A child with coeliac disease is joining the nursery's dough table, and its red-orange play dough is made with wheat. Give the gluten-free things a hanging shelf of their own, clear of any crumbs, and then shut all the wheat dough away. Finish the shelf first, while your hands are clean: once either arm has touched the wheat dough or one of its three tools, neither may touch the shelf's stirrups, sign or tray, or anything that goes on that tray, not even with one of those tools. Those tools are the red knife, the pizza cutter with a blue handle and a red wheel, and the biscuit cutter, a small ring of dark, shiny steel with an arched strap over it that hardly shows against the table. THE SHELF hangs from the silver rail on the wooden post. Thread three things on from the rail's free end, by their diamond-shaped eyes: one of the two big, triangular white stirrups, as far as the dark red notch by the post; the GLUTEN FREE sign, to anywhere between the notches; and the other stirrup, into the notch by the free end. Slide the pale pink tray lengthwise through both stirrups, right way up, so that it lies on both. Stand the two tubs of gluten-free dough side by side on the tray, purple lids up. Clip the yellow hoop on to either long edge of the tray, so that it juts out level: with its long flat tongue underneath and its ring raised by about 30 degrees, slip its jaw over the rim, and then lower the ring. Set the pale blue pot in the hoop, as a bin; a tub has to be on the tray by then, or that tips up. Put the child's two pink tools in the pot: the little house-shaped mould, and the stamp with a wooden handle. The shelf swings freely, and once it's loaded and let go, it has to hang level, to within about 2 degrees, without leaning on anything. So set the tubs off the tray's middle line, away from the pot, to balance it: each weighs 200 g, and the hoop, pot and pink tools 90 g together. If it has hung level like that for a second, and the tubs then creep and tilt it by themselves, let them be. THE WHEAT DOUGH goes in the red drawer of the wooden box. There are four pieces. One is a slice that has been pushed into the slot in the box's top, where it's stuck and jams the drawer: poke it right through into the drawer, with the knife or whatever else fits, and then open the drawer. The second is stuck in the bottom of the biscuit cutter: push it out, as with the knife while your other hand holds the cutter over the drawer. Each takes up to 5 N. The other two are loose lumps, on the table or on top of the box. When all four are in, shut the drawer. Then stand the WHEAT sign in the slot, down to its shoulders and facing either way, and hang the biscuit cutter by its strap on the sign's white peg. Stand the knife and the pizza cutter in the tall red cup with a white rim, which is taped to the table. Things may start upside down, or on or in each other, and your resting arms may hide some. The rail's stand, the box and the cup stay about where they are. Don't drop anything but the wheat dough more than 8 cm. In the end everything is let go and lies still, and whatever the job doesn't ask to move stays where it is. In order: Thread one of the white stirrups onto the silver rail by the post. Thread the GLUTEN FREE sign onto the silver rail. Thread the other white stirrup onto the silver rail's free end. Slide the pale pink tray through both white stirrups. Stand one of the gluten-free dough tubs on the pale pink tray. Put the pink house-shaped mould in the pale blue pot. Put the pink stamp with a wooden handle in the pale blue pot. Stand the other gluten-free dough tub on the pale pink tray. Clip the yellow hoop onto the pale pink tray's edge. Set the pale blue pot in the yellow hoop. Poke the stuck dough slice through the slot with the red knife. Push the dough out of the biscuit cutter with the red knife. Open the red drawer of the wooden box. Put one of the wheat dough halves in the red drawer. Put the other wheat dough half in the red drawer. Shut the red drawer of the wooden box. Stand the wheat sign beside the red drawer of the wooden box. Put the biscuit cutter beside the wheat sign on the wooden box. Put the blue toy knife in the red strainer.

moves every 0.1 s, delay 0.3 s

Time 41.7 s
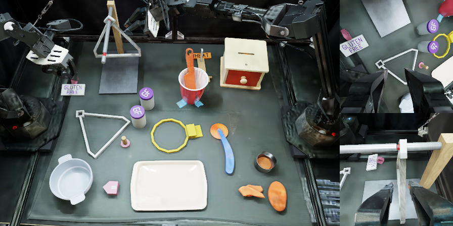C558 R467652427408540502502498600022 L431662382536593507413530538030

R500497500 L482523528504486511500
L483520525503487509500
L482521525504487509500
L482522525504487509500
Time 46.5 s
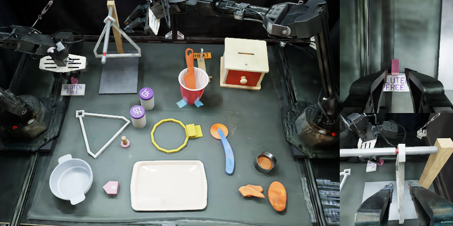C558 R468650427408540503502497600022 L418695408500597526400501498030

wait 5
L500500500500500500471
L500500500500500500471
L500500500500500500485
L500500500500500500488
L500500500500500500488
L500500500500500500488
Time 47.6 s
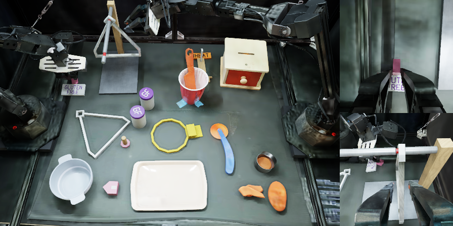C558 R468650427408540503502497600022 L418695408500597526400501498013

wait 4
R501500492502501498500 L500496500
R501499483504503497500 L500493500
R503496470506505497500 L501486501501501499490
R503494457508506498500 L503479503503502499490
R504494453509506499500 L504477504504502499490
R506496454509506501500 L506479505507505498490
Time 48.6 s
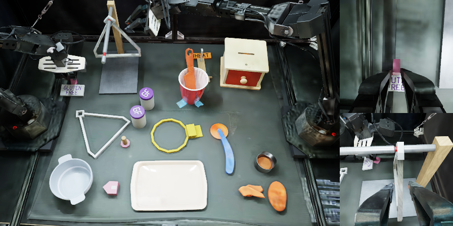C558 R468650424410542510507491599022 L417693407499597525400500499013

R508498456508507502500 L508483505509508498490
R510499457507508503500 L508485505510510498490
R507501470504505502500 L506491502507507499490
R508502469505504503500 L507493502508508498490
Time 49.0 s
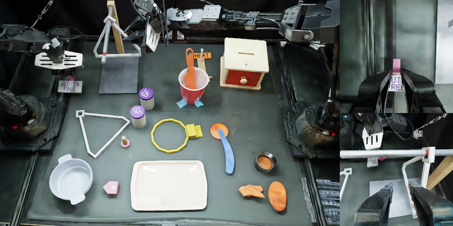C558 R469647410410539521515482597022 L417688408502595531400501503013

R512504468507505504500 L509495503509510497490
R513503462509505505500 L511494503511511496490
R512503454511502506500 L514495502511511496490
R515505455511501507500 L517495502511512495490
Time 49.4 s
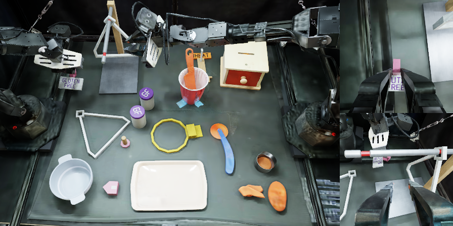C558 R472647401411534531524477594022 L419686408507592539401502513013

R515504460511500507500 L517496501510512495490
R515504461512497509500 L519495501510513493490
R516505460512495510500 L523495500510515492490
R513505467510495508500 L520495499508512493490
